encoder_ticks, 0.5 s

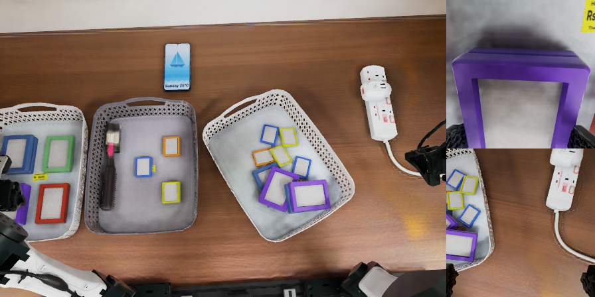R joints -48 77 80 -79 -33 -55, 241 -373 261, 53 23 -82, 25 -96 -11, 88. L joints 51 116 79 -51 0 52, 234 543 34, 2 2 -100, 0 -100 -2, 65. Camera 16 28 905, 36 -1 -93, -4 -100 -1
1503,2927,2958,1144,1672,1418,88,2625,3371,2948,1467,2048,2634,65

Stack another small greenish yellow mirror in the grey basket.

1503,2927,2958,1144,1672,1418,88,2557,3240,2934,1370,2051,2599,83
